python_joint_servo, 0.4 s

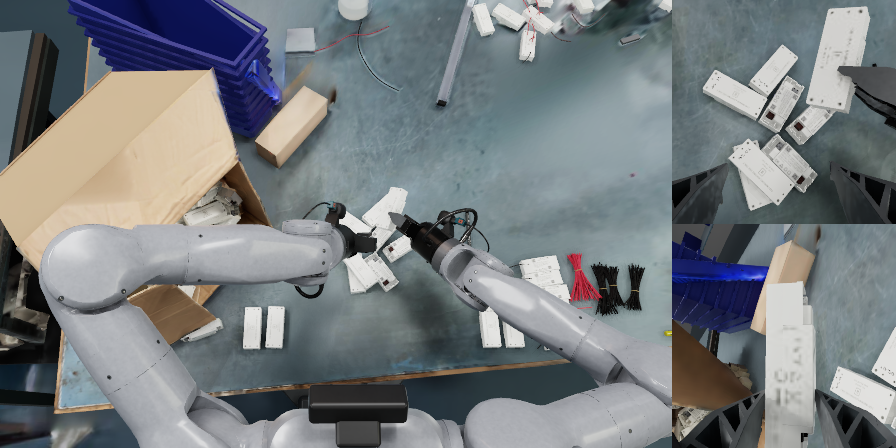R joints -42 -20 10 -115 131 -5 -9, 458 -110 197, 69 56 -46, -4 -60 -80, 26. L joints -29 -58 36 -121 -164 0 41, 387 -13 245, 39 -32 -86, -17 -95 27, 55. Camera 50 34 1220, 36 -1 -93, 0 -100 1
right.servo_j([-0.736, -0.352, 0.167, -2.012, 2.285, -0.096, -0.165])
right.gripper.move(0.026)
left.servo_j([-0.501, -1.014, 0.626, -2.119, -2.862, -0.001, 0.713])
left.gripper.move(0.055)

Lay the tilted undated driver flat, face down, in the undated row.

right.servo_j([-0.764, -0.302, 0.143, -1.926, 2.153, 0.018, 0.143])
right.gripper.move(0.009)
left.servo_j([-0.448, -1.004, 0.543, -2.066, -2.797, 0.022, 0.693])
left.gripper.move(0.057)
